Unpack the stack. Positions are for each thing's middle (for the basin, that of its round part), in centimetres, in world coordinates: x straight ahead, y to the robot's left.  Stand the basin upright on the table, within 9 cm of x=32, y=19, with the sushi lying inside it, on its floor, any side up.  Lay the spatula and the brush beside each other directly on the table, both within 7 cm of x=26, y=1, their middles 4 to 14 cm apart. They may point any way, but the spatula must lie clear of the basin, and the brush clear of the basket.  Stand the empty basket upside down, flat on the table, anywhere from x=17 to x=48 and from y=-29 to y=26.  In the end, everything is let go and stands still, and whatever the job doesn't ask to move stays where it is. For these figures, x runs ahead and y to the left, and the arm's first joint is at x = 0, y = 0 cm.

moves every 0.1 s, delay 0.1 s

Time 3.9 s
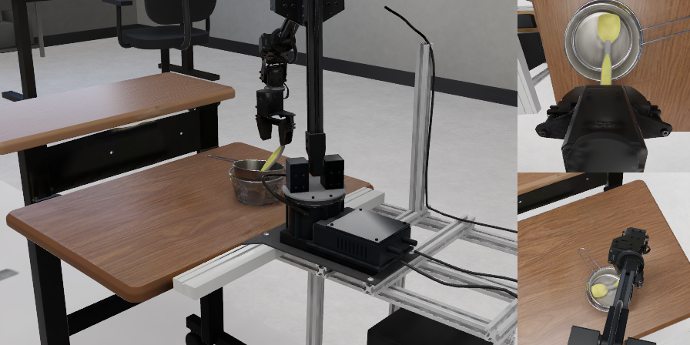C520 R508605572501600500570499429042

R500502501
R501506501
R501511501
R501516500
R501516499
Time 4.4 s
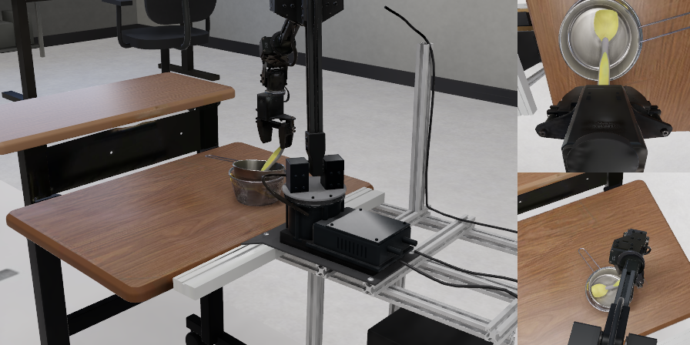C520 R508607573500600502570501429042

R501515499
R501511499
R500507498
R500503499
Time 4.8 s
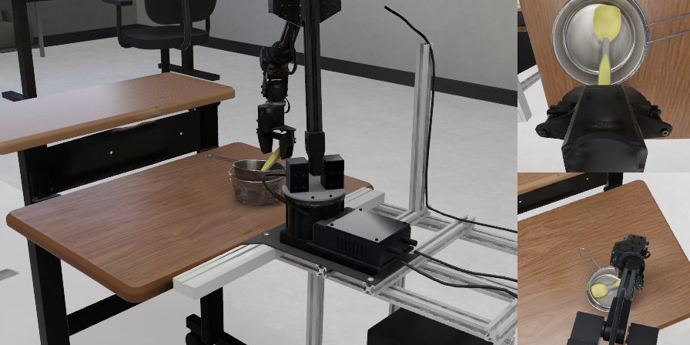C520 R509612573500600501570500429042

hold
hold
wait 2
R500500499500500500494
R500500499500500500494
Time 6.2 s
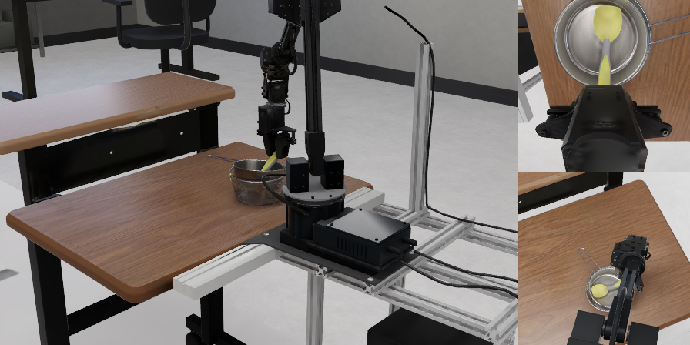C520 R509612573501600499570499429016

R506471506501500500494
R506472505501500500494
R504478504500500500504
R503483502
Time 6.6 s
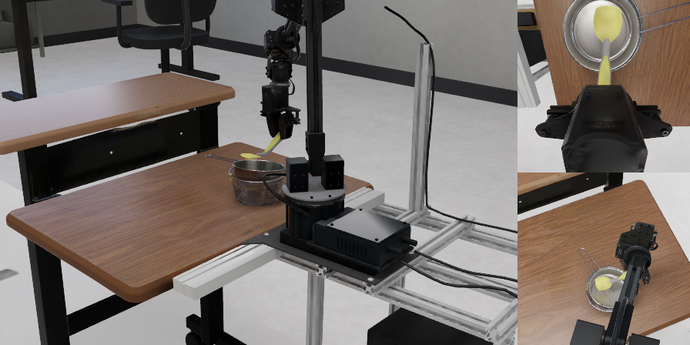C520 R511602575500600499570499428016

R502490500
R502494500
R501496499
R501496499
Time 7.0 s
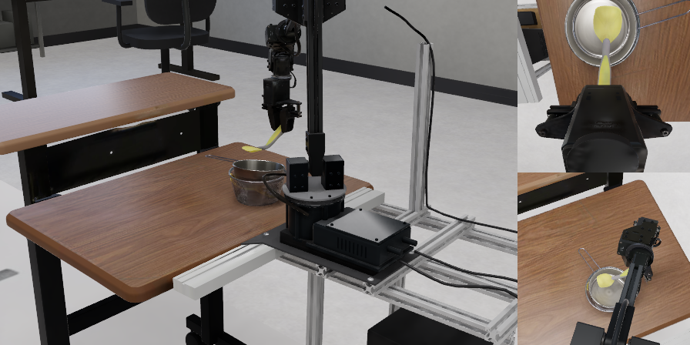C520 R511600576500600499570499428016

R501496499
R501496499
R500497500
hold
hold
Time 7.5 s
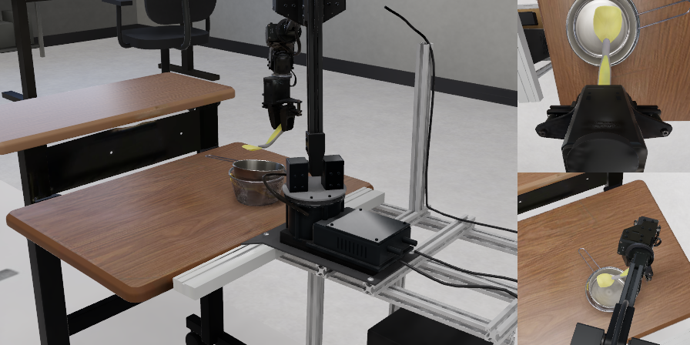C520 R511599576500600499570499428016

hold
R495499494
R490498488501500502500
R478498477501501504500
R468501467500502506500
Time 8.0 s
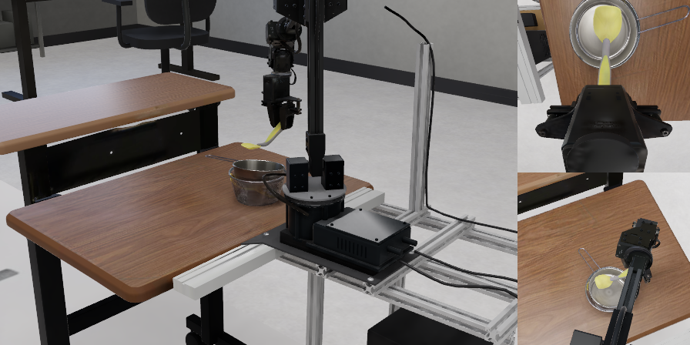C520 R510598573499600499569500428016

R459506460501502508500
R456512457503502509500
R458522457502501509500
R461529459501501509500
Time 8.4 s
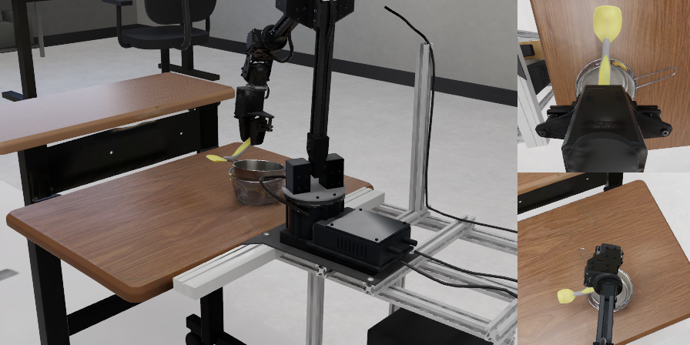C520 R494602556487599501566509425016

R469535467500502508500
R476538474500502508500
R486538483499502507500
R494540488498501504500
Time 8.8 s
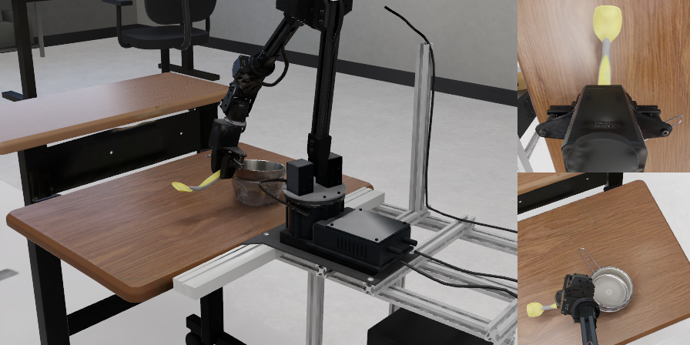C520 R482614545473596504560520423016

R499533494499502502500
R501527495
R501518497
R502512497
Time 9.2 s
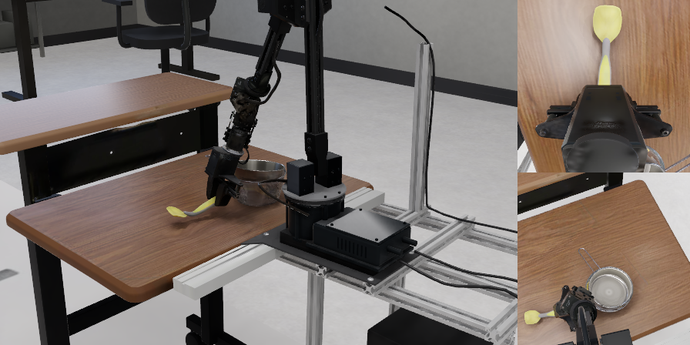C520 R480624543468595503558523422016

R502507498
R502504499
R502503499
R502503499
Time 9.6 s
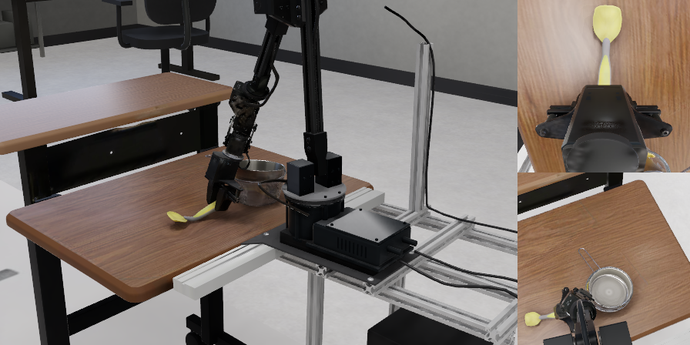C520 R480626543468595502559522422016

R502503499
R501503500
R501503500
R501502499
hold
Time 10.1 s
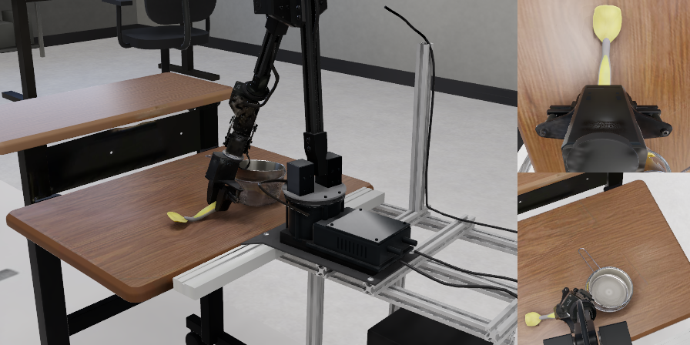C520 R480626543468595503559522422016

R501502499
hold
R500501500499501500516
R501500500499501500516
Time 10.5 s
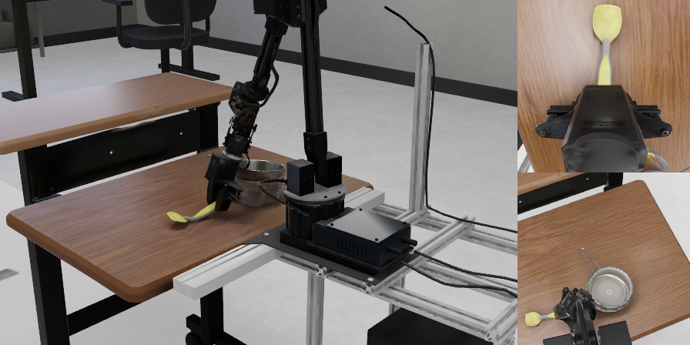C520 R480626543469595503559522422019

R500495499499500501510
R499490501
R502482504499504499500
R503474508497508499500
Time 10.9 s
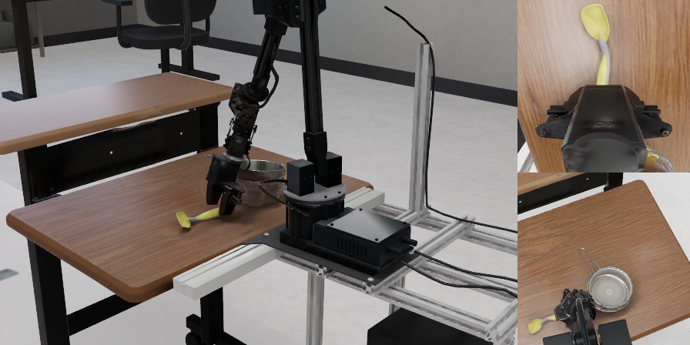C520 R481626542471596501559519421031

R506466517496515498500
R511462525495523495500
R515462530495529493500
R517464533494533492500
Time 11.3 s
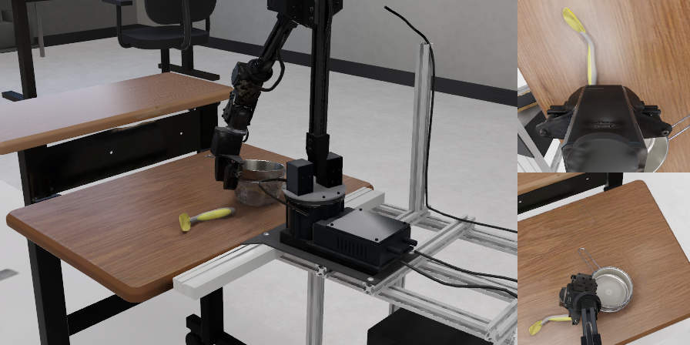C520 R485615548479598499537507407031

R519474533494534491500
R520481532495534491500
R518492527495530491500
R517501523496526491500
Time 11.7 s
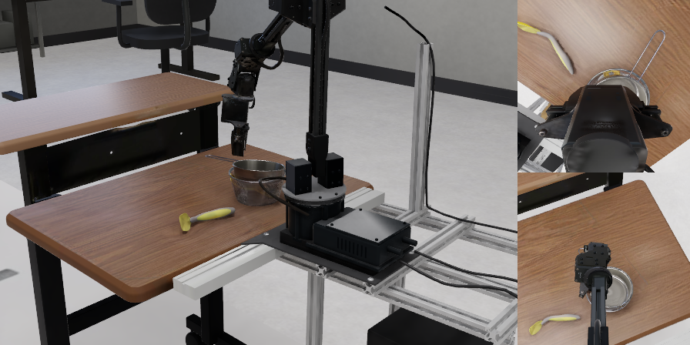C520 R491605561491600500489499401031

R513503516497518494500
R509501510498512496500
R506499505498507497500
R504498502
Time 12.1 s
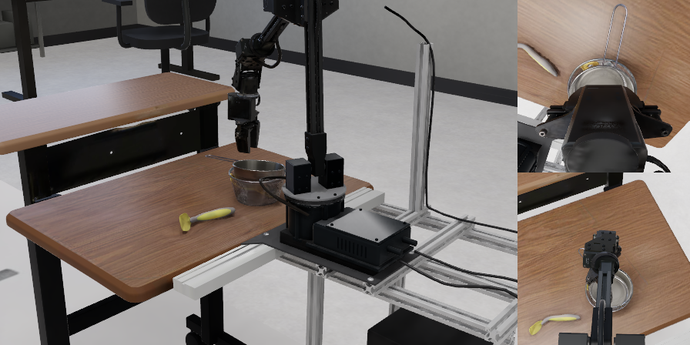C520 R495607567499600499467498406031

R503497500
R503497500
R503498500
R503497500
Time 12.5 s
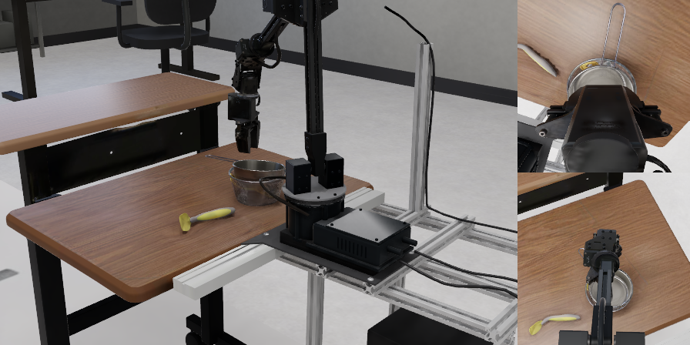C520 R495607567499600498466498406031

R502498500
hold
hold
hold
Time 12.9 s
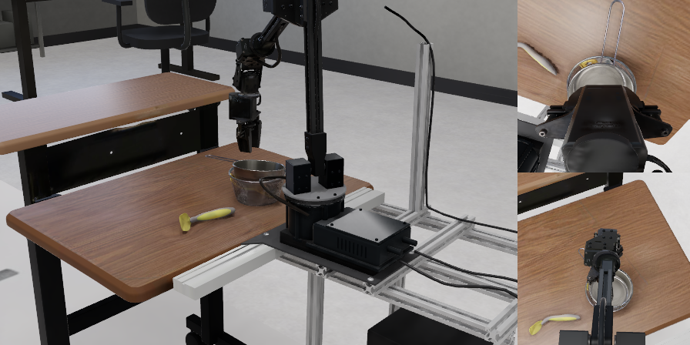C520 R496606567500600497465497406031

R500500496
R500500491
R500501482
R499502474
R499503473
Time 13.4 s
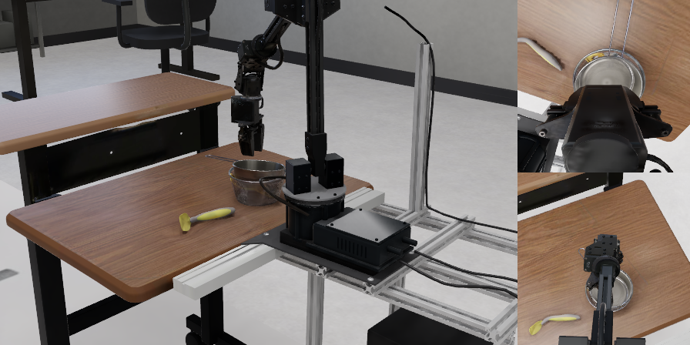C520 R497607562501600494463495407031

R498505474503498501500
R498510481502498501500
R498513488
R498515495
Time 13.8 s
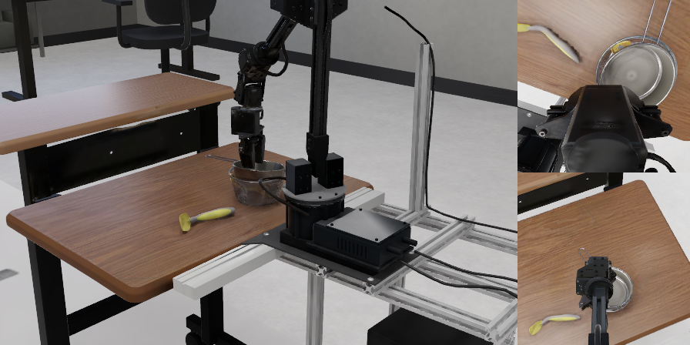C520 R498610553501600496464496407031

R498515498
R497512499
R498509499
R498505500
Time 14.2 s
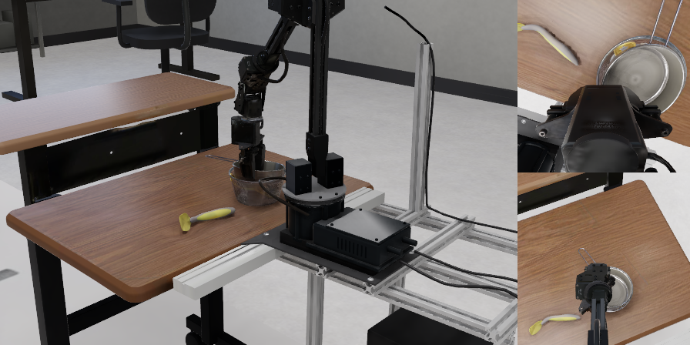C520 R498614552501600497464498407031

R498503500
R498502499
R498502500
R498502500
R498502500
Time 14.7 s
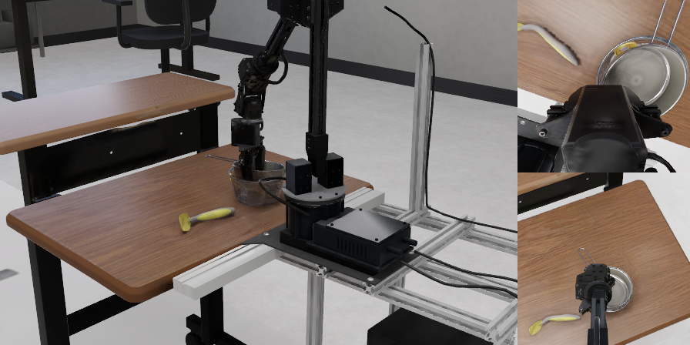C520 R498615552501600497464498407031

R499501500
R499501499
hold
R500500500501500501494
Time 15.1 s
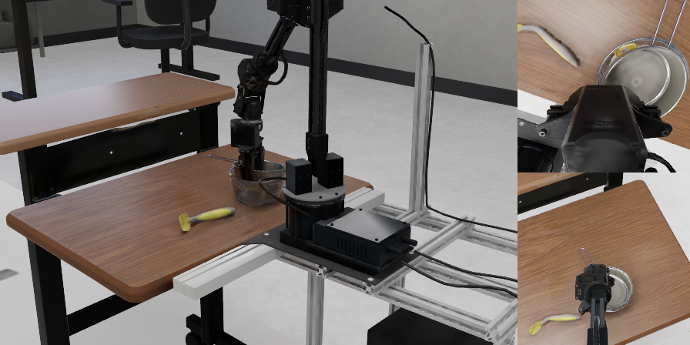C520 R497615552501600498465498406031

R500500500501500501494
R500500500500501500487
R500499501500501500487
R500499500500500500488
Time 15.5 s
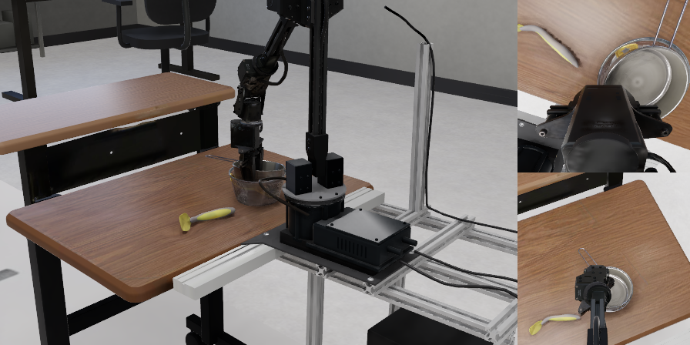C520 R497615552500600498465498407019

R500499500500500500491
R501493502500500500493
R503488503500500500495
R503482501499500500495
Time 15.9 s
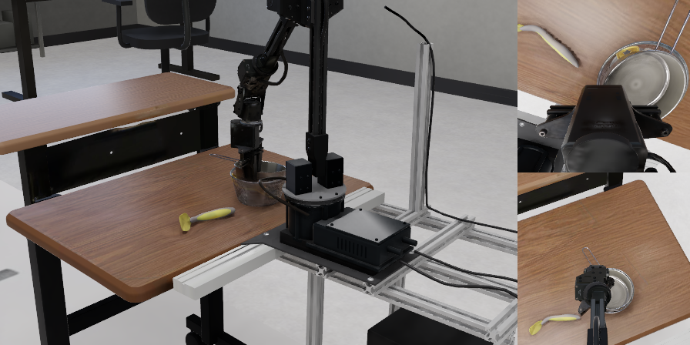C520 R497615552501600497465497407006

R501476502500500500495
R500474503502500500495
R500474502502500500504
R501479501
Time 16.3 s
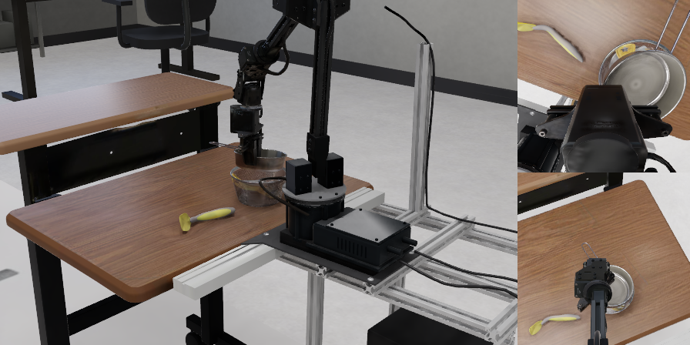C520 R497607552501600496465496407006

R501485501
R501491501
R501495501
R501497500
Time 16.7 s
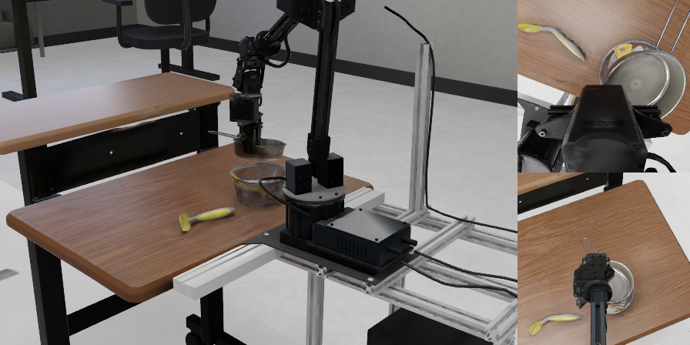C520 R497603552500600497465497406006

R501497500
R502497500
R502497500
R501497501
hold
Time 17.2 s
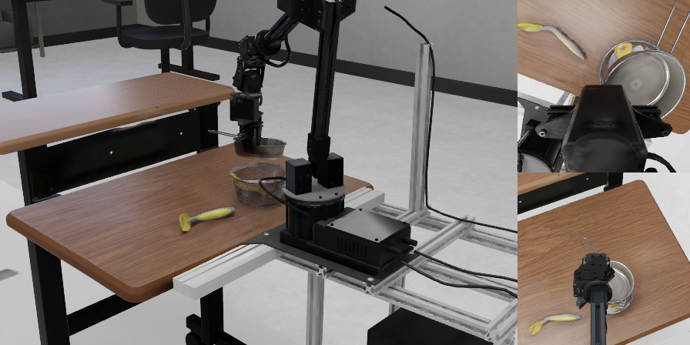C520 R497603552500600497465497406006

hold
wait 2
R494499496
R488499493
R473498486501501499500
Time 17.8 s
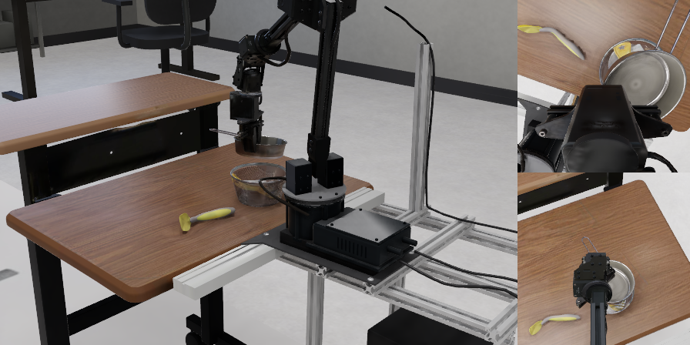C520 R497602552500600497463497407006

R461497480
R449500474502498499500
R444503470502500498500
R440510468502498498500
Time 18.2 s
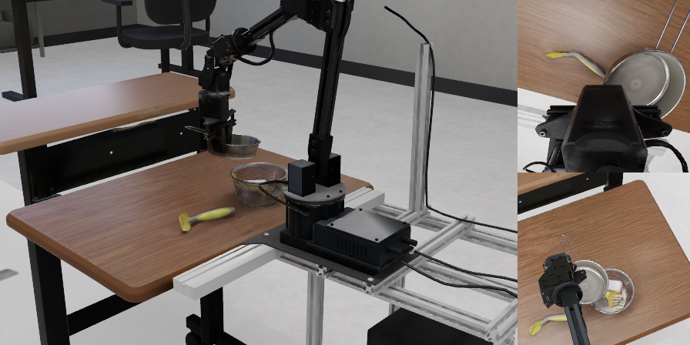C520 R481600545502600501456502410006

R441516468502498498500
R441520467501498497500
R441522468502499498500
R443524469502499498500
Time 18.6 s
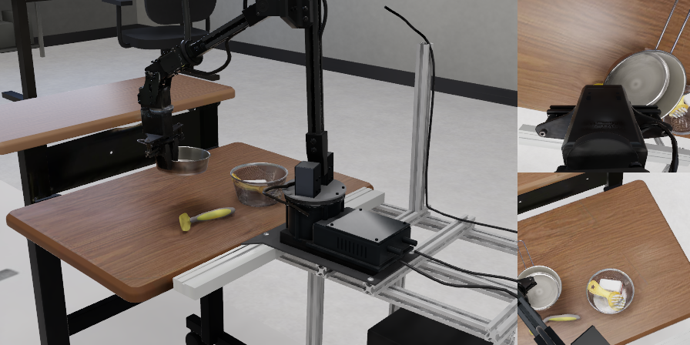C520 R458605533506600505453507412006

R444524468502499498500
R451527472502500497500
R459531475502500497500
R473534481502501496500
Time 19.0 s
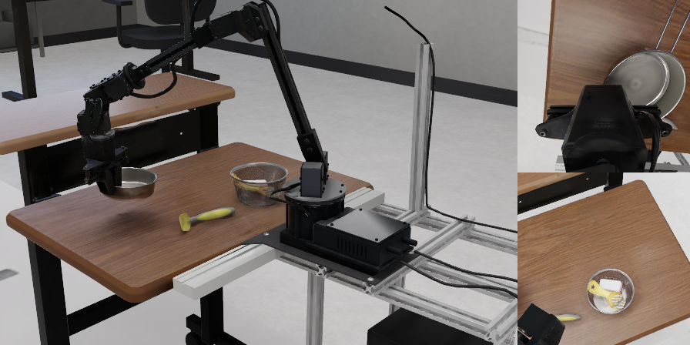C520 R436612523505599509451510414006

R482534486501501496500
R490529491
R495524494
R498516497
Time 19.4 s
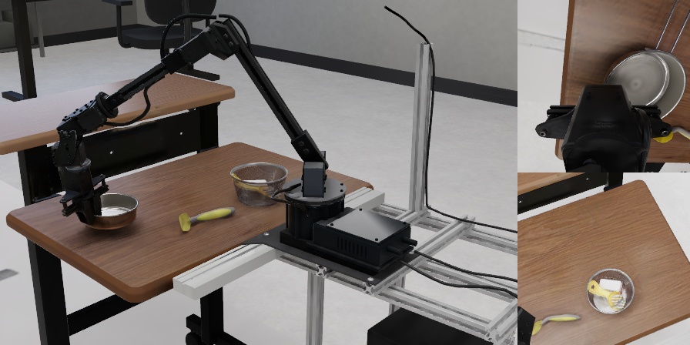C520 R430623519510599510450514415006

R498511497
R498507497
R498505498
R498504498
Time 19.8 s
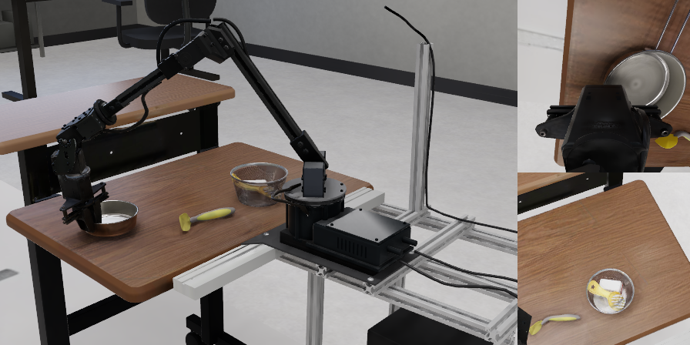C520 R430625519511599510450514415006

R499505498
R499505498
R499505498
R500503498
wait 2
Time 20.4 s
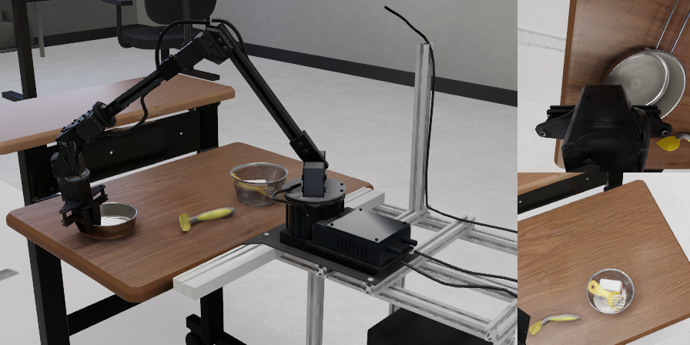C520 R430626518510599510450514414006

hold
R500500499501500500538
R500500500501500500538
R500496500500500500526
R500493500500500500507
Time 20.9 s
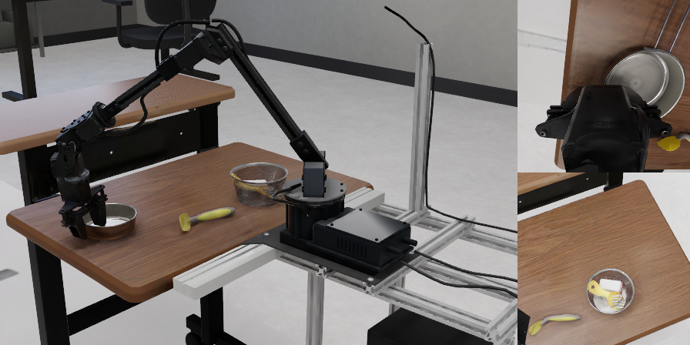C520 R429626518510599511450515415038

R505484503500499500500
R510476506499497500500
R520468514499495500500
R530466520499493500500
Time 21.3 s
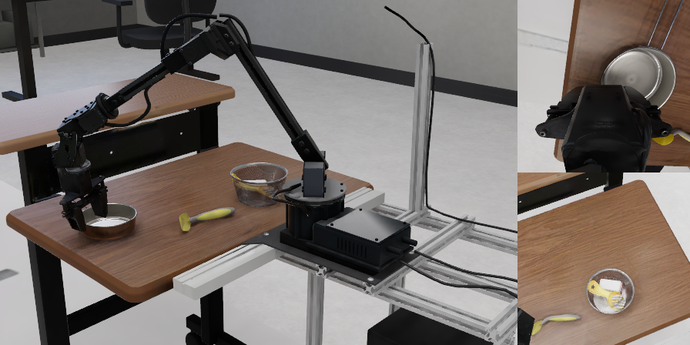C520 R431621518508599511453514413042

R541472528498492500500
R548477533497491500500
R552484535497492500500
R552490536497492502500
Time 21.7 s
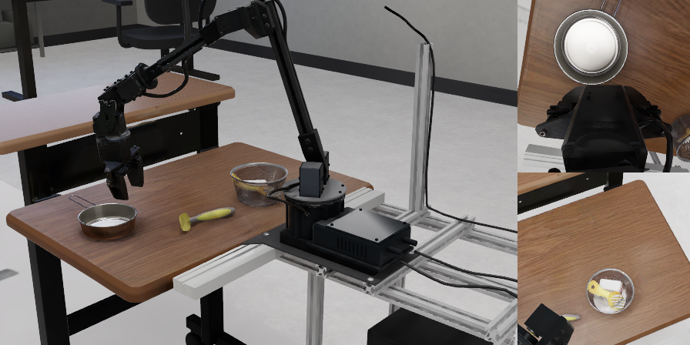C520 R448612529509599509468511406042

R553492537497492502500
R553493537498492502500
R552494536498492502500
R553495536498492502500
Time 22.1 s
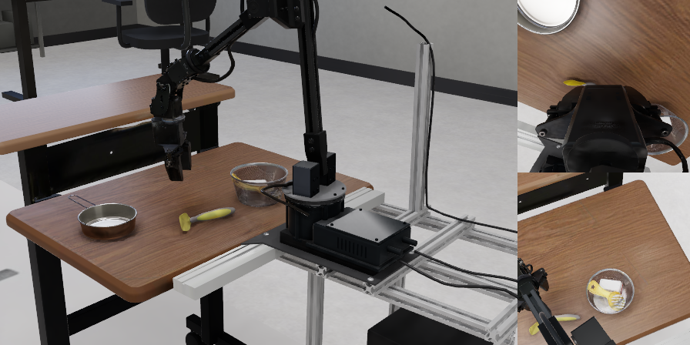C520 R468610543507600505486506401042

R551498534498493502500
R548500533498494502500
R540503528498494502500
R533504523499495502500
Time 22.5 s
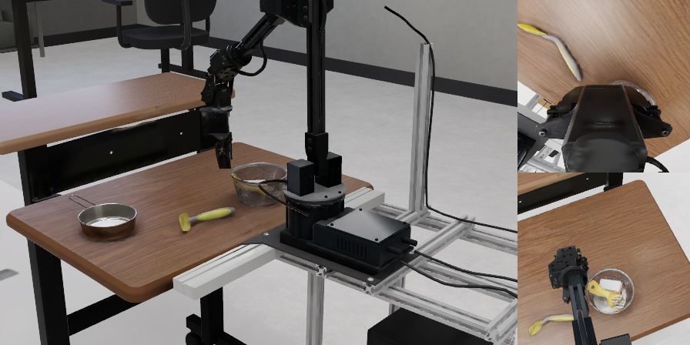C520 R487609556504600502502502400042

R522505514499497501500
R514505509499499501500
R507503504
R503501502
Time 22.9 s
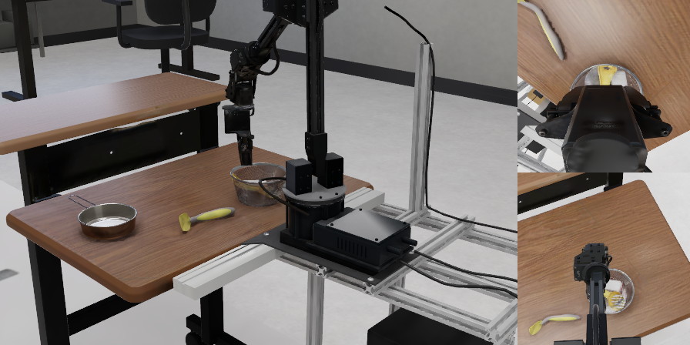C520 R494610562502600501507501400042

hold
hold
R501505499
R501510498
R502517498499499500500
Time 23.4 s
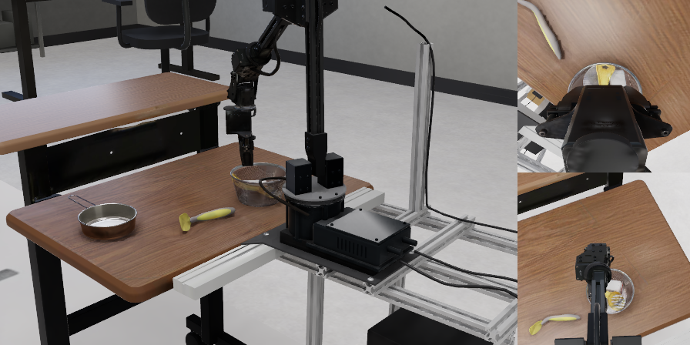C520 R494611562501600502507502400042

R503523496
R502522497
R502519497
R501516498
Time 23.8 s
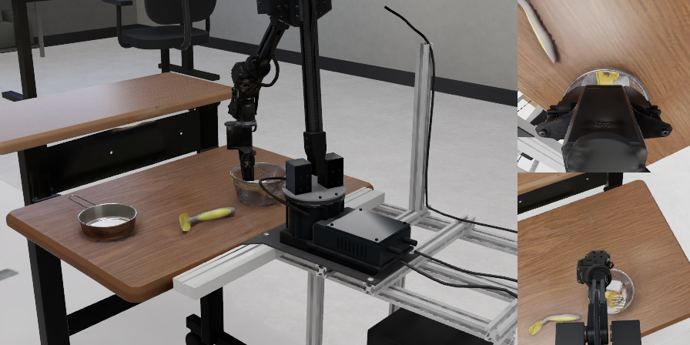C520 R495619562501600502508501400042

R501515498
R501511499
R501508498
R501504499
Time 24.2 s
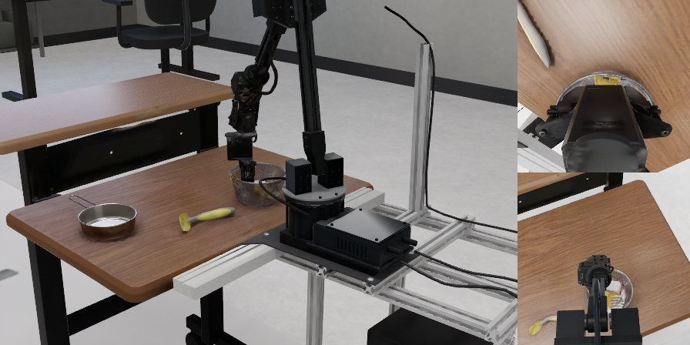C520 R495624562501600501508501400042

R501502499
R501502498
hold
R500501499500500500494
R500501499500500500494
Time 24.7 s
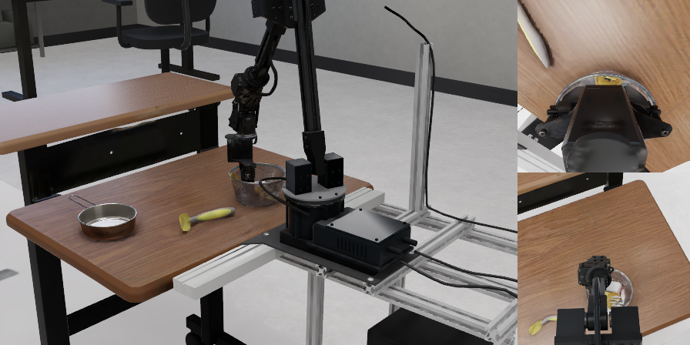C520 R495624562501600501509501400041

R500500500500500500487
R500500500500500500487
R500500500500500500487
R500500500500500500487
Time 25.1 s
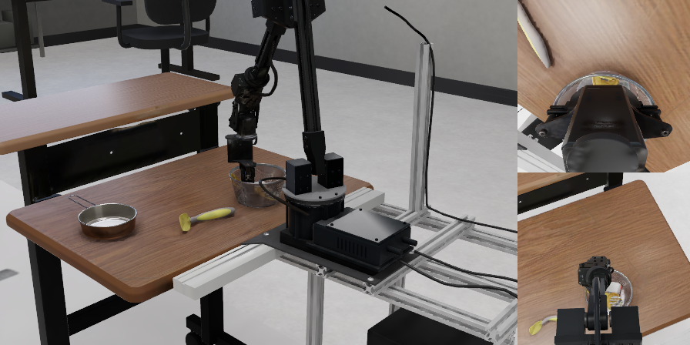C520 R495625562501600501508501400026

R498494500500500500487
R496488501500500500487
R496481502500500500494
R496477501500500500494
